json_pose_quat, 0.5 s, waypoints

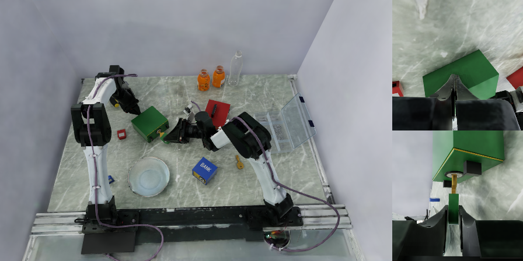R 342 105 42, 24 94 -26, 26 -31 -91, 14. L 477 239 50, 17 -29 -94, 44 -83 34, 0. Camera -175 -1 952, 52 -2 -85, -3 -100 0
{"right": {"position": [0.342, 0.105, 0.042], "rotation": [0.584, -0.791, -0.035, -0.176], "gripper": 0.014}, "left": {"position": [0.477, 0.239, 0.050], "rotation": [0.164, 0.956, 0.237, 0.048], "gripper": 0.000}}

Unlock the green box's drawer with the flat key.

{"right": {"position": [0.343, 0.107, 0.041], "rotation": [0.597, -0.782, -0.042, -0.177], "gripper": 0.000}, "left": {"rotation": [0.164, 0.956, 0.237, 0.046]}}
